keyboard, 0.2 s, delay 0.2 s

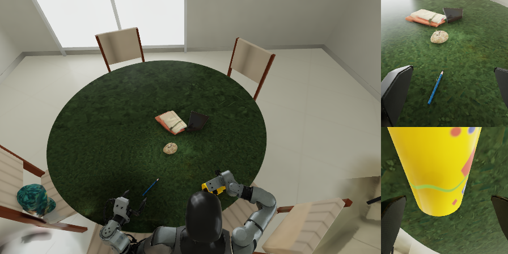R 184 937 383, 1 96 28, -38 -25 89, 82. L -217 810 263, 37 27 89, 93 -2 -38, 82. Camera 1030, 2 78 63, 100 -2 0

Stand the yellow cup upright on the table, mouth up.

R> f9 w3
